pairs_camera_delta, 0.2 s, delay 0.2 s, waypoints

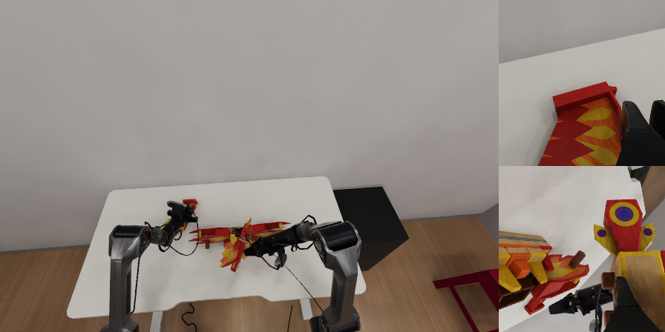R 0 323 904, -83 41 37, -36 10 -93, 31. L -284 199 1136, 27 -39 88, 96 20 -20, 15. Camera 1073, -1 -63 -77

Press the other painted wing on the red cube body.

R: position x=+0 y=+1 z=+0 rotation rx=+0.1 ry=+0.0 rz=+0.0 grip=-31 | L: position x=-3 y=+3 z=+6 rotation rx=-0.2 ry=-0.8 rz=+0.6 grip=+1
